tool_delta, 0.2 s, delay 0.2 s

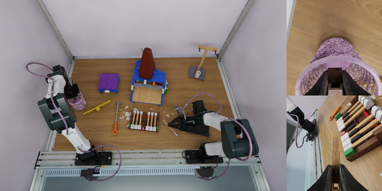R 147 878 311, -95 31 -6, 19 71 68, 9. L -434 876 492, -6 99 11, 91 1 41, 16. Camera 968, -1 87 50, 100 1 0

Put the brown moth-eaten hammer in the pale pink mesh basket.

R500500500500500500491 L490500512499495500515
